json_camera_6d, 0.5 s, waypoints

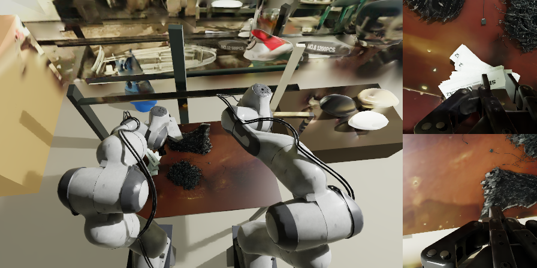R 140 -22 1113, -22 39 89, -97 -4 -22, 2. L -220 95 1220, -13 56 82, 37 79 -48, 27. Camera 1247, 1 -51 -86
{"right": {"position": [0.140, -0.022, 1.113], "rotation": [0.055, 0.920, -0.389, -0.975, -0.035, -0.220], "gripper": 0.002}, "left": {"position": [-0.220, 0.095, 1.220], "rotation": [0.918, -0.242, 0.314, 0.373, 0.795, -0.478], "gripper": 0.027}}

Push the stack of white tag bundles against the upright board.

{"right": {"position": [0.032, -0.073, 1.191], "rotation": [0.121, 0.807, -0.578, -0.938, -0.098, -0.333], "gripper": 0.002}, "left": {"position": [-0.212, 0.136, 1.282], "rotation": [0.792, -0.436, 0.427, 0.598, 0.692, -0.403], "gripper": 0.028}}
